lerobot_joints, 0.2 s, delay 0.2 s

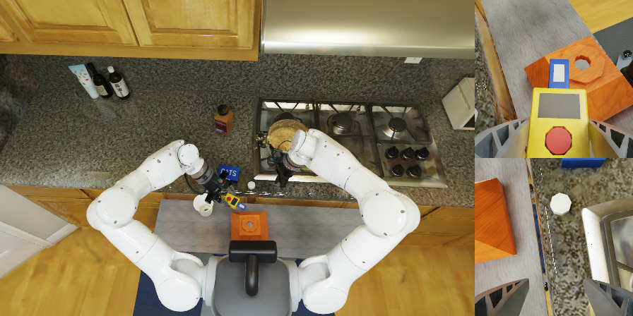R joints 61 -60 -61 -99 81 32 54, 418 -111 152, 7 25 -96, 98 -18 3, 42. L joints -50 -49 61 -100 -69 -13 -65, 334 72 101, -25 -56 -79, -89 46 -5, 44. Camera -99 27 1172, 51 2 -86, 2 -100 -1
{"right_j1.pos": 60.7, "right_j2.pos": -59.9, "right_j3.pos": -60.5, "right_j4.pos": -99.3, "right_j5.pos": 81.3, "right_j6.pos": 31.5, "right_j7.pos": 53.7, "right_grip.pos": 50, "left_j1.pos": -49.9, "left_j2.pos": -48.8, "left_j3.pos": 60.8, "left_j4.pos": -100.3, "left_j5.pos": -68.9, "left_j6.pos": -12.8, "left_j7.pos": -65.4, "left_grip.pos": 52}

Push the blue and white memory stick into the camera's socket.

{"right_j1.pos": 64.8, "right_j2.pos": -55.3, "right_j3.pos": -67.9, "right_j4.pos": -101.2, "right_j5.pos": 78.0, "right_j6.pos": 28.9, "right_j7.pos": 55.5, "right_grip.pos": 50, "left_j1.pos": -49.0, "left_j2.pos": -53.6, "left_j3.pos": 57.9, "left_j4.pos": -103.4, "left_j5.pos": -68.2, "left_j6.pos": -12.4, "left_j7.pos": -63.5, "left_grip.pos": 0}
